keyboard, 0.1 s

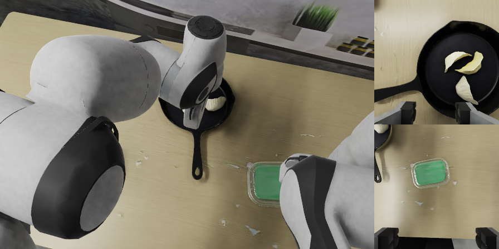R 258 646 178, -1 100 -2, 98 1 -20, 78. L 37 809 462, 1 100 -1, 29 0 96, 41. Camera 946, 0 90 44, 100 0 0

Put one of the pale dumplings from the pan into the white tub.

L> d13 f11 w12 q5
